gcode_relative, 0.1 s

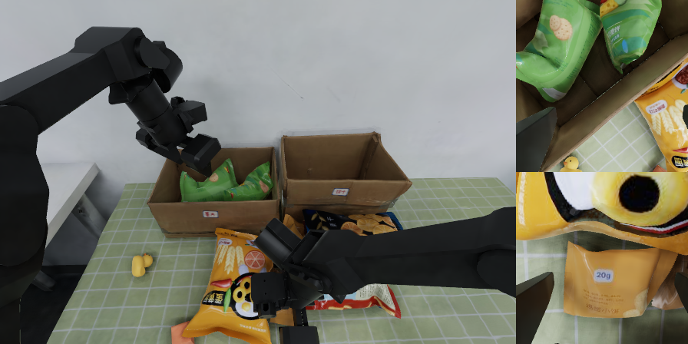R 252 3 34, 10 22 -97, 99 4 11, 86. L 453 187 238, 12 -23 -97, -59 -80 12, 86. Camera 77 47 570, 73 1 -68, -1 -100 -2

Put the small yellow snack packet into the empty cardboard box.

T1 G91 G1 X0.5 Y0.2 Z-3.2
T2 G91 G1 X0.0 Y0.0 Z0.0 A0.0 B0.0 C0.0 S85.7
